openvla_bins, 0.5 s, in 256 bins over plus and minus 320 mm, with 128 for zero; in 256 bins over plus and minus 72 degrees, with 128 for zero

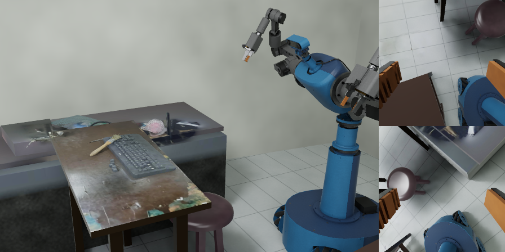R 327 -391 2458, -45 87 20, 35 -4 94, 68. L 595 -75 1571, -45 86 24, -24 -38 89, 68. Base. Camera 784, 0 -94 -34

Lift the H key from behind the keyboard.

128 128 128 128 128 128 255 128 128 128 128 128 128 255 138 128 124
